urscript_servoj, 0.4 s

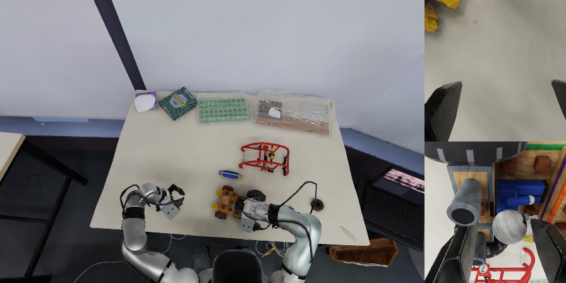R joints -127 -44 128 -18 9 3 44, 277 -80 90, 24 -7 -97, 24 97 -1, 48. L joints -94 80 -102 34 -24 -63 -65, 280 219 115, 5 -40 -92, -64 69 -33, 80. Camera 71 60 1021, 48 2 -88, 4 -100 0
servoj([-2.2227, -0.7601, 2.2347, -0.3175, 0.1546, 0.0460, 0.7752]) # right
rq_move(105) # right
servoj([-1.6321, 1.3946, -1.7845, 0.5971, -0.4190, -1.0919, -1.1355]) # left
rq_move(2) # left

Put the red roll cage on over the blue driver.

servoj([-2.3390, -0.9573, 2.1715, -0.4136, 0.4137, 0.2102, 0.7979]) # right
rq_move(103) # right
rq_move(1) # left
